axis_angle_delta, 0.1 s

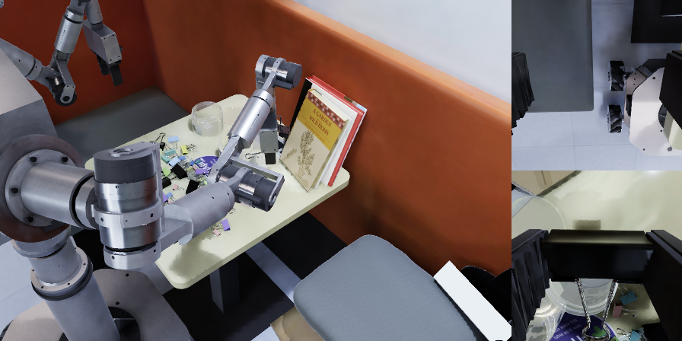R 528 -112 106, 15 7 -99, -62 -77 -15, 50. L 346 438 157, 2 -2 -100, -1 -100 2, 72. Camera -107 -822 939, 46 56 -69, 77 -64 -1

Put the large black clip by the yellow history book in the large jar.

right position: -1.8 3.7 0.2; rotation: 0.49 -0.22 -0.84 7.7; gripper: 3.9
left position: 0.0 0.0 0.0
